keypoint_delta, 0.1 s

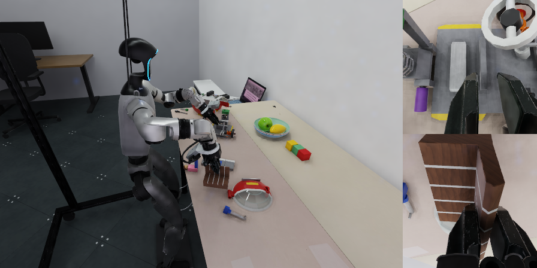R 61 501 557, 29 95 -9, 23 2 97, 9. L 89 531 978, 68 71 -17, -28 3 -96, 18. Camera 587, 0 53 85, 100 0 0

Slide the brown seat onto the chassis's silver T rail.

R521488527501502520497500503 L500500500499500496501500504
